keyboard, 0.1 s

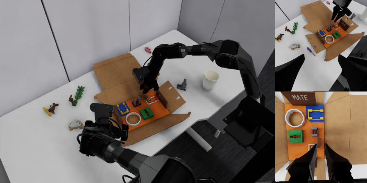R 31 803 692, -32 94 -13, -44 -2 90, 23. L -101 708 423, 8 77 64, 99 0 -13, 100. Camera 879, 0 76 64, 100 0 0

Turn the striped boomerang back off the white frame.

R> x1
